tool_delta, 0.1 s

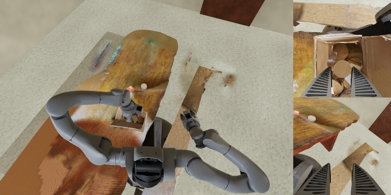R 288 1120 543, 1 65 76, 89 -35 29, 59. L -85 1143 516, 13 99 4, -29 8 -96, 53. Camera 1259, 1 86 51, 100 -1 0

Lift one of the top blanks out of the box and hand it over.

R500500500500500500501 L500502504499500500502
